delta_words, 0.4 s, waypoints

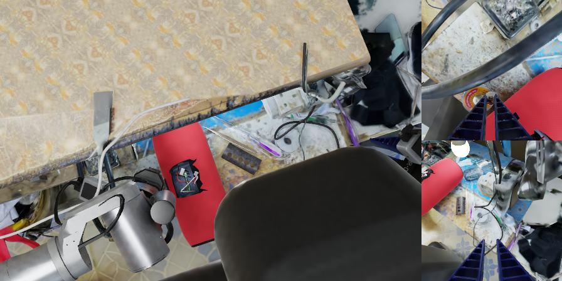R 281 905 136, -63 64 44, 57 0 82, 18. L -126 1043 63, -8 97 24, 31 -20 93, 13. Camera 1107, 0 99 16, 100 0 0

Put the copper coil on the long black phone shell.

R right 0 tipaway 0 close 1 L right 77 up 62 near 69 tipnear 10 cw 23 tipright 12 close 13
